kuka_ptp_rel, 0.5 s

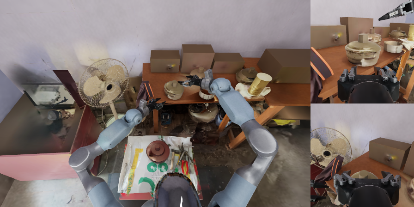R joints -107 -54 79 57 114 -25 -26, 790 -186 715, 75 54 -38, 59 -81 0, 89. L joints -37 -53 55 -85 -94 23 -5, 719 -38 583, 69 -67 -28, -70 -72 0, 49. Camera -41 58 1379, 68 -4 -74, -7 -100 -1

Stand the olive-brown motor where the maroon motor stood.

END
